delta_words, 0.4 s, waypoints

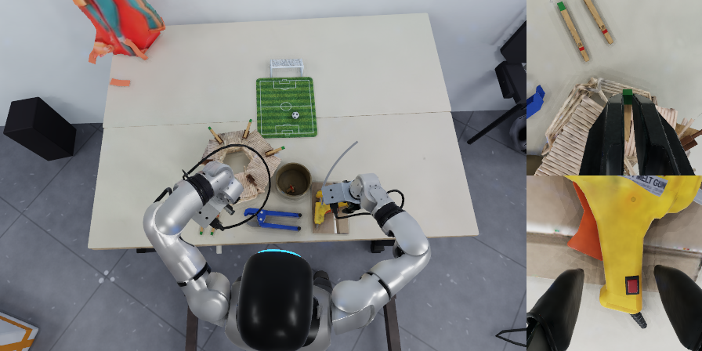R 235 974 251, -17 98 -3, -13 1 99, 51. L -134 856 232, -35 93 13, -75 -36 56, 6. Camera 998, 0 95 32, 100 0 0

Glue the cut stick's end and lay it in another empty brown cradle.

R right 0 open 1 L right 1 tipaway 0 open 13
